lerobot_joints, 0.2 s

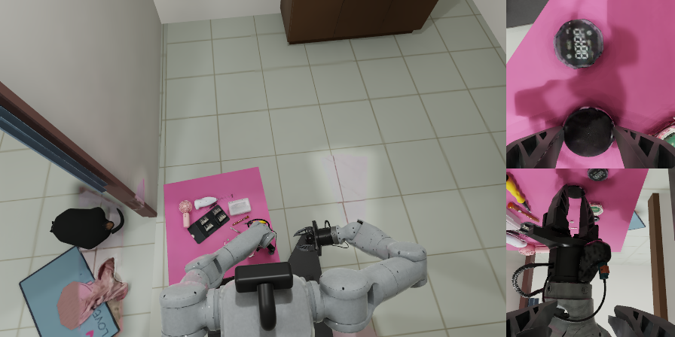R joints -59 -28 -1 -74 -140 44 -43, 230 -175 207, 0 91 -42, -100 1 1, 44. L joints 69 -86 -19 -53 61 9 -60, 261 -19 13, 0 0 -100, -71 71 0, 36. Camera 23 14 1504, 40 -2 -92, -8 -100 -2
{"right_j1.pos": -59.2, "right_j2.pos": -27.5, "right_j3.pos": -0.7, "right_j4.pos": -74.2, "right_j5.pos": -140.3, "right_j6.pos": 44.2, "right_j7.pos": -42.6, "right_grip.pos": 55, "left_j1.pos": 68.6, "left_j2.pos": -86.5, "left_j3.pos": -19.5, "left_j4.pos": -53.1, "left_j5.pos": 61.3, "left_j6.pos": 9.2, "left_j7.pos": -59.6, "left_grip.pos": 46}

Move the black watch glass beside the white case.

{"right_j1.pos": -59.2, "right_j2.pos": -27.5, "right_j3.pos": -0.7, "right_j4.pos": -74.2, "right_j5.pos": -140.3, "right_j6.pos": 44.2, "right_j7.pos": -42.6, "right_grip.pos": 56, "left_j1.pos": 68.4, "left_j2.pos": -86.6, "left_j3.pos": -19.6, "left_j4.pos": -52.7, "left_j5.pos": 61.3, "left_j6.pos": 9.0, "left_j7.pos": -59.2, "left_grip.pos": 40}
